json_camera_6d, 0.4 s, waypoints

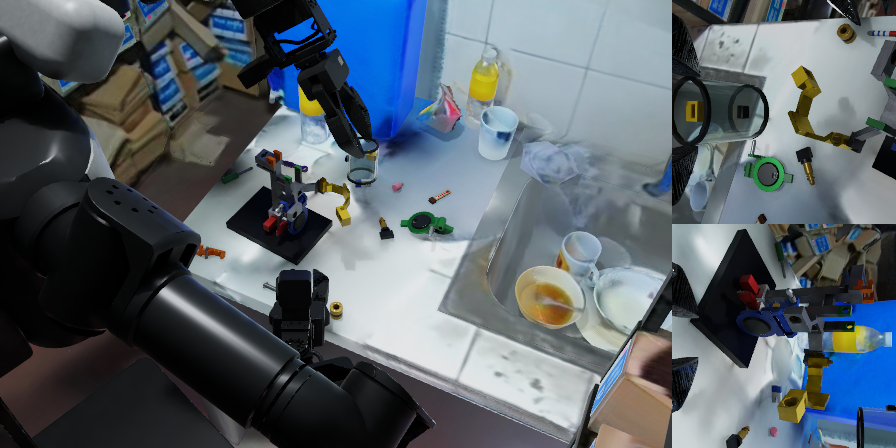R -55 86 1235, 1 -49 87, 100 1 -1, 29. L 47 -131 1204, 48 77 41, 26 -57 78, 52. Camera 1068, 0 -65 -76
{"right": {"position": [-0.055, 0.086, 1.235], "rotation": [-0.001, -0.870, -0.492, 1.000, 0.006, -0.012], "gripper": 0.029}, "left": {"position": [0.047, -0.131, 1.204], "rotation": [-0.839, 0.268, 0.473, 0.256, -0.574, 0.778], "gripper": 0.052}}

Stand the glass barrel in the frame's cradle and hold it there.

{"right": {"position": [-0.055, 0.084, 1.235], "rotation": [0.000, -0.870, -0.494, 1.000, 0.006, -0.010], "gripper": 0.030}, "left": {"position": [-0.014, -0.105, 1.204], "rotation": [-0.754, 0.017, 0.657, 0.506, -0.623, 0.597], "gripper": 0.010}}
